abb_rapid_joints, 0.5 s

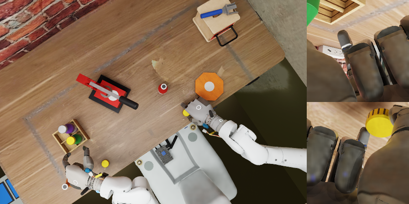R joints -81 -52 -20 -144 -63 -37 43, 375 -160 43, 0 -1 -100, -98 18 0, 32, tips -66 -141 232, -64 -184 233, -33 -144 134, -12 -146 130, 7 -153 122. L joints 69 -4 9 -125 92 61 -26, 496 335 105, 52 -10 -85, 18 98 -1, 56, tips -61 131 220, -60 198 221, -24 149 122, -4 151 119, 16 156 110. Camera 450 -7 979, 6 -5 -100, -55 -83 1
T_ROB_R: MoveAbsJ [-81.4,-51.5,-19.6,-143.9,-62.7,-37.1,43.2], vmax, fine, tool0;
T_ROB_R: g_MoveTo 31.9;
T_ROB_R: Set_thumb [-66.3,-140.8,232.0];
T_ROB_R: Set_index [-64.0,-183.7,233.3];
T_ROB_R: Set_middle [-33.2,-143.6,133.8];
T_ROB_R: Set_ring [-12.5,-146.1,130.2];
T_ROB_R: Set_little [6.8,-152.8,122.0];
T_ROB_L: MoveAbsJ [68.7,-3.7,9.0,-124.9,91.8,60.6,-26.1], vmax, fine, tool0;
T_ROB_L: g_MoveTo 55.9;
T_ROB_L: Set_thumb [-61.3,130.9,220.1];
T_ROB_L: Set_index [-60.4,198.1,221.0];
T_ROB_L: Set_middle [-24.4,148.5,121.7];
T_ROB_L: Set_ring [-3.6,150.8,118.5];
T_ROB_L: Set_little [16.0,156.2,110.1];

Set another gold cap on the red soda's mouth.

T_ROB_R: MoveAbsJ [-71.1,-55.3,-14.4,-140.6,-48.6,-23.6,45.9], vmax, fine, tool0;
T_ROB_R: g_MoveTo 0.0;
T_ROB_L: g_MoveTo 59.1;
T_ROB_L: Set_thumb [-61.0,131.5,220.0];
T_ROB_L: Set_index [-60.2,197.4,221.0];
